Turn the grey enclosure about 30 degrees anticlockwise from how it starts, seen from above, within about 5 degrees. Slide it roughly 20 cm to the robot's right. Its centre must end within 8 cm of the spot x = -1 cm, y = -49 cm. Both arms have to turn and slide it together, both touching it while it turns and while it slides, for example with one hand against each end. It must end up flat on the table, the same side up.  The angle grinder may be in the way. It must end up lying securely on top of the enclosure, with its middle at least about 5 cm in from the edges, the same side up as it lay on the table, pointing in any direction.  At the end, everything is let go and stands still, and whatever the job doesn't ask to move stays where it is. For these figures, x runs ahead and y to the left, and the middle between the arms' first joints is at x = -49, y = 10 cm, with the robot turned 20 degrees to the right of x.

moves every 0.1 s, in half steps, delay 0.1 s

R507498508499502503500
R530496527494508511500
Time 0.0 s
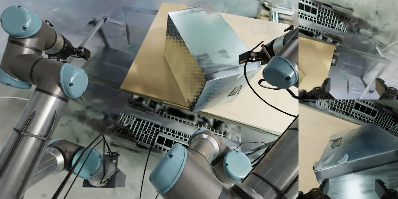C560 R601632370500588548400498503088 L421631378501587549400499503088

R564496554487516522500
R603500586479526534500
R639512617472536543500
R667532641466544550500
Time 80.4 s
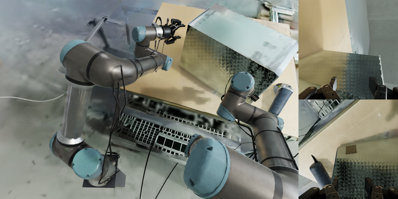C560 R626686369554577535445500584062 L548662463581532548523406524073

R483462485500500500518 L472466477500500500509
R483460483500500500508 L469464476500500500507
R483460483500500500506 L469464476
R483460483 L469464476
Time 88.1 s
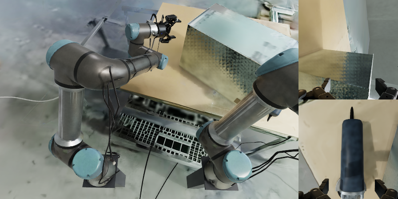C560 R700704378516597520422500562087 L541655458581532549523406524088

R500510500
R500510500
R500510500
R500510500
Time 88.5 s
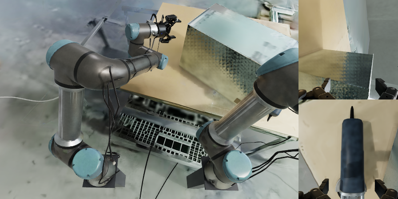C560 R700705378516597520422500562087 L541655458581532549523406524088

R498510501
R498510501
R498508501
R500506500
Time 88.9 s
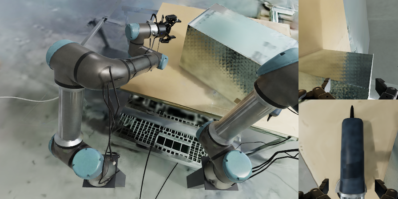C560 R700706379516597520422500562087 L541655458581532549523406524088

R500504500
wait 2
R500508500
R501516502
R501522504
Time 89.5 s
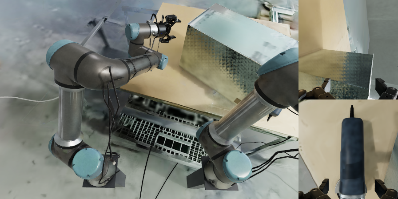C560 R700706379516597520422500562087 L541655458581532549523406524088

R502526506
R505530507
R505530507
R505532507
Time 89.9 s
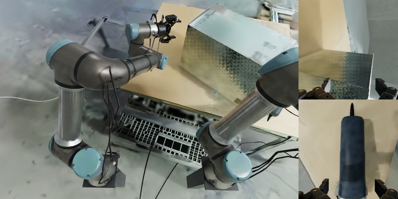C560 R701709379516597520422500562087 L541655458581532549523406524088

R506534509
R506536509
R506540509
R507540508
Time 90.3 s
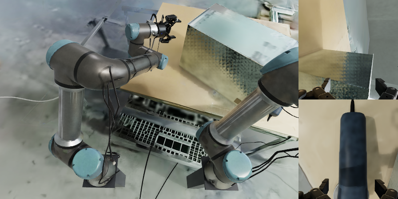C560 R701713380516597520422500562087 L541655458581532549523406524088

R507540508
R505532507
R505530507
R505528507
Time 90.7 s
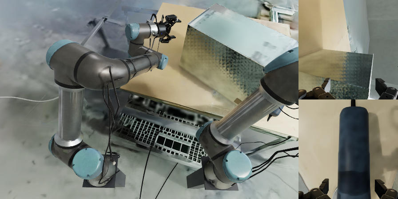C560 R702718381516597520422500562087 L541655458581532549523406524088

R504522505
R504518505
R503516503
R501512504500500500460
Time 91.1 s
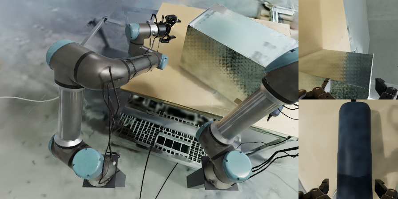C560 R702721382516597520422500562087 L541655458581532549523406524088

R501508502500500500460
R501504502500500500460
hold
R500500500500500500460
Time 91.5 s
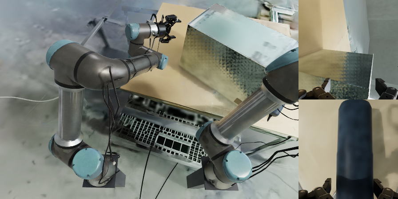C560 R702722382516597520422500562073 L541655458581532549523406524088

R503500497499502498460
R499498498499502498460
R501498497499502498460
hold
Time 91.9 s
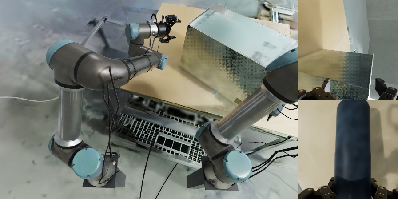C560 R702722383516597520422500562066 L541655458581532549523406524088

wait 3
R501490497
R501482497
R501470497
R501458497
R504446500
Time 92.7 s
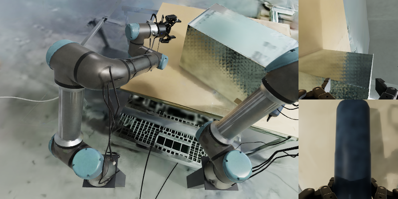C560 R702722382515597520422500562066 L541655458581532549523406524088

R505444502
R505454502
R505466502
R505476502
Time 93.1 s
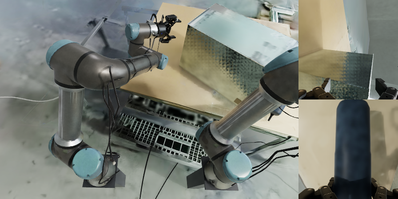C560 R701717382515597519422500562066 L541655458581532549523406524088

R505482502
R507484502
R507486502
R507488502
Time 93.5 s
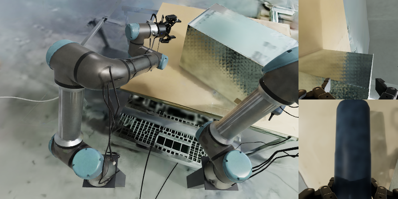C560 R702716382516597520422500562066 L541655458581532549523406524088

R505490502
R503494501
hold
hold
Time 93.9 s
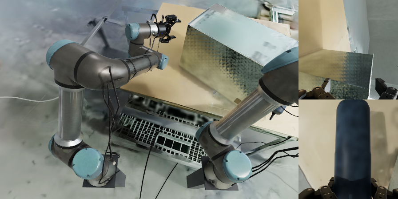C560 R702714382517597520422500563066 L541655458581532549523406524088

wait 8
R503494501
R512472508
R524436516501498502490
R538386526
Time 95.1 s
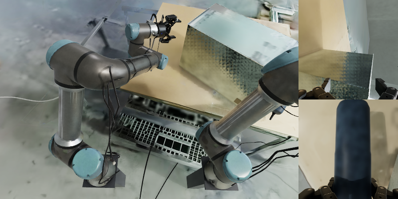C560 R702714382516597520422500563066 L541655458581532549523406524088

R543336533
R544290536502496499490
R537252533
R523296525
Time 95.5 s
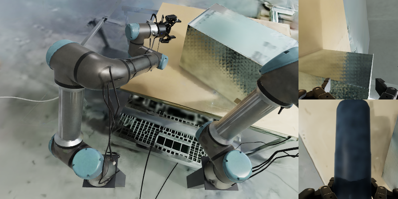C560 R707698386515597520422499562066 L541655458581532549523406524088

R510276520499496498490
R494260511
R478234504499496498490
R477284501
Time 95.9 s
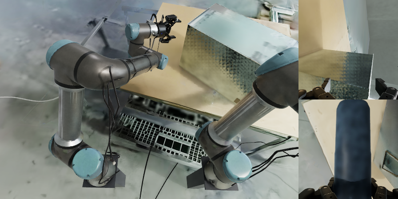C560 R710675388515597520421499561066 L541655458581532549523406524088

R462282491
R449290486501496497490
R441296480
R440314478
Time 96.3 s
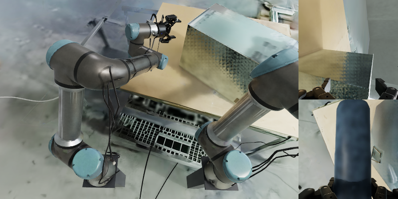C560 R706645388515597520420500560066 L541655458581532549523406524088

R450354481
R463402487
R477440492
R486466497
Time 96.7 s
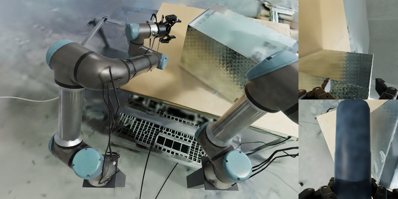C560 R700628386515597521420500560066 L541655458581532549523406524088

R493480498
R496486500
R496490501
R498492501
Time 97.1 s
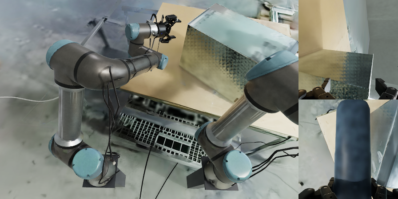C560 R699624385515597521420500559066 L541655458581532549523406524088

R498494501
hold
hold
hold
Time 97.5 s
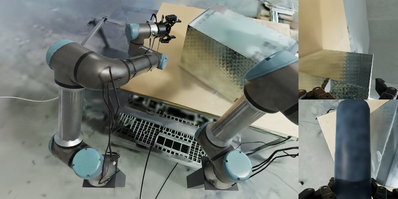C560 R699623385516596521419500559066 L541655458581532549523406524088

hold
R485504521499492503490
R441508575499476503490
R374514650498452501490
R291524722498426501490
R312520694500434500490
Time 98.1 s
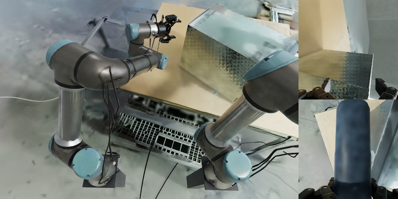C560 R692624393513597522414500552066 L541655458581532549523406524088

R353516646500450500490
R306520662500440500490
R244524685500426500490
R274520658500436500490
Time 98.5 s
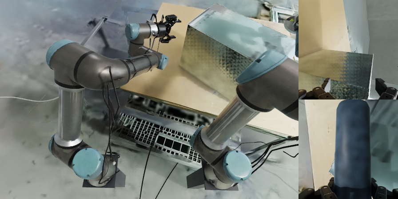C560 R673625412508597524405500531066 L541655458581532549523406524088

R323516617500450500490
R298518614500446500490
R282520607500444500490
R315518588500452500490
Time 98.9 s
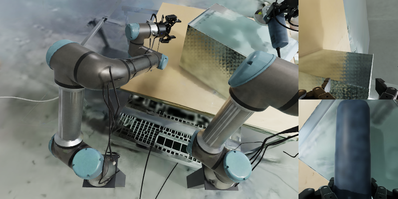C560 R644627432501597526400500503066 L541655458581532549523406524088

R337516571498460501490
R395512544498474501490
R436508527498484501490
R465506514498492501490
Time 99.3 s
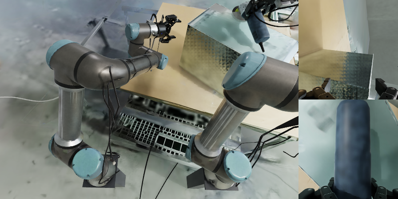C560 R624629441496597526401500485066 L541655458581532549523406524088

R484506508
R493506505
R499506503
R501504502
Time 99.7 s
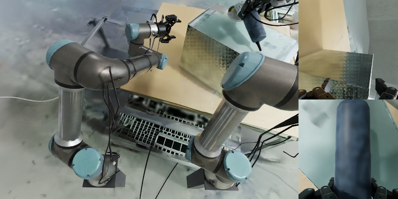C560 R621629442496597525402500482066 L541655458581532549523406524088

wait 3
R502506499
R502510499
R502514499
R502516499
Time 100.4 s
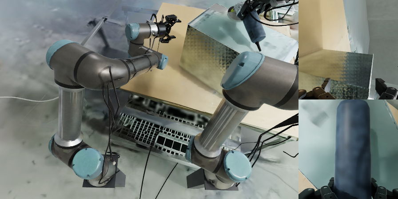C560 R621630443495597525402500482066 L541655458581532549523406524088

R501514497
R499512498
R499510498
R499508498
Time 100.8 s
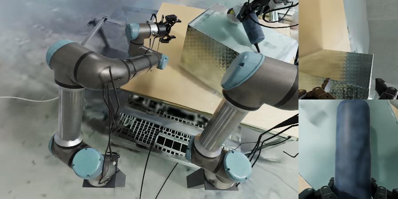C560 R621632443495597524402500482066 L541655458581532549523406524088

R499506498
R501506497
R501506497
R501506497
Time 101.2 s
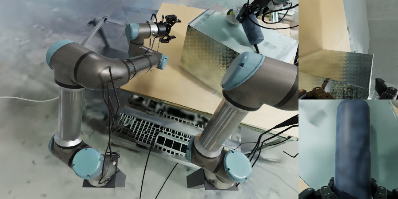C560 R621634443495597524402500482066 L541655458581532549523406524088

R501504497
R499504498
R499504498
R499504498
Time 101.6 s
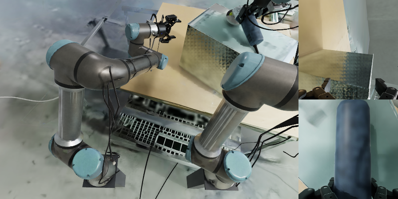C560 R621635443495597524402500482066 L541655458581532549523406524088

R499504498
R501504497
R501504497
R501504497
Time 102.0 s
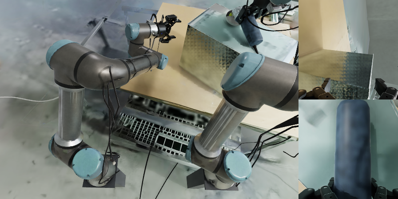C560 R621635443495597524402500482066 L541655458581532549523406524088

R501504497
R500502500
R500500500
hold
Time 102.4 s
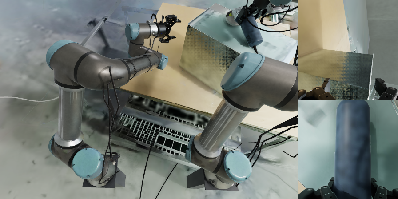C560 R621636443495597525402500482066 L541655458581532549523406524088

hold
R502500499502500499522
R502500499502500499522
R501500497502500499522
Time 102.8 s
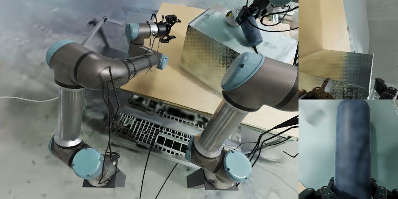C560 R621636443496597525402500482066 L541655458581532549523406524088

R499500498500500500522
R499500498500500500522
R499504498498500501507
R499504498
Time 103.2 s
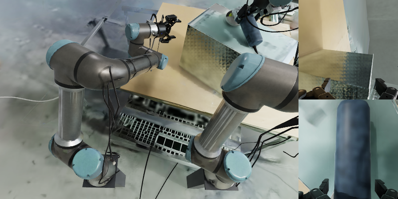C560 R621635443496596526402501482087 L541655458581532549523406524088

R499504498
hold
hold
hold
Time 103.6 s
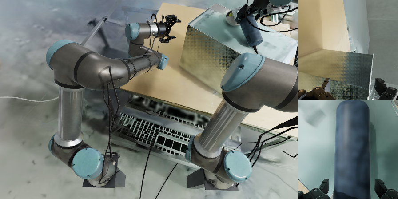C560 R620636442496597525402500482087 L541655458581532549523406524088

hold
hold
R502488499
R502476495
R503464490
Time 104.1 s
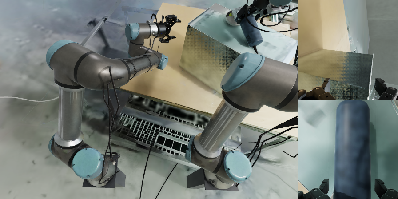C560 R621636442496597525402500482087 L541655458581532549523406524088

R503466490
R503460490
R502458488
R502454488
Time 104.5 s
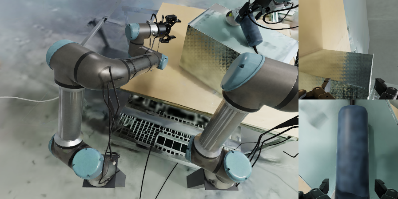C560 R621632441496597525402500482087 L541655458581532549523406524088

R501452487
R501450487
R501450487
R501450487
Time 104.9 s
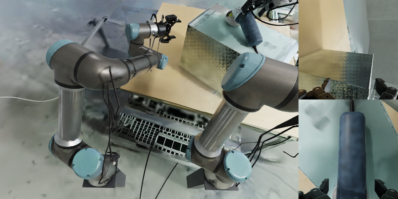C560 R621628440496597525402500482087 L541655458581532549523406524088

R501450487
R501450487
R501450487
R501452487
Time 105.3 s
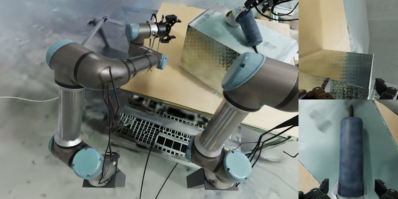C560 R622621439496597525402500482087 L541655458581532549523406524088

R501454487
R501464491
R500476494
R500486496
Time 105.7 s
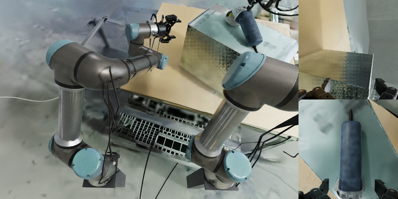C560 R622616437496597525402500482087 L541655458581532549523406524088

R499492498
hold
hold
hold
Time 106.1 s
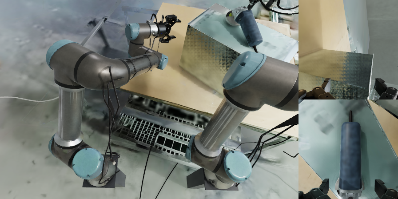C560 R622614437496597525402500482087 L541655458581532549523406524088

hold
hold
hold
hold
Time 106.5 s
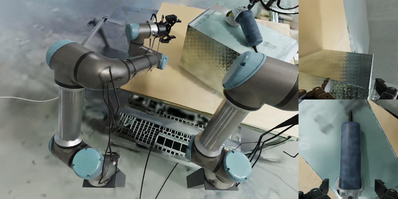C560 R622614437496597525402500482087 L541655458581532549523406524088

hold
hold
hold
hold
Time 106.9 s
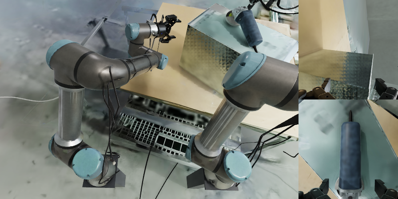C560 R622614437496597525402500482087 L541655458581532549523406524088

hold
hold
hold
hold
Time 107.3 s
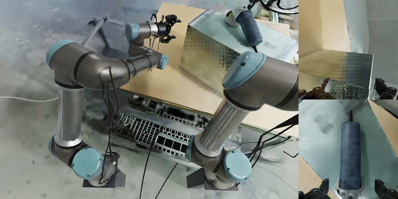C560 R622614437496597525402500482087 L541655458581532549523406524088

done
